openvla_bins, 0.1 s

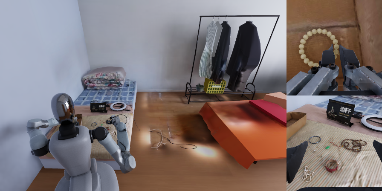R -376 264 1626, -55 -16 82, 82 -28 50, 92. L -850 402 1839, -10 52 85, 98 -10 18, 9. Camera 1275, 0 -87 -49

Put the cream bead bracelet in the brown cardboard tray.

128 128 128 128 128 128 255 128 128 128 127 128 128 60
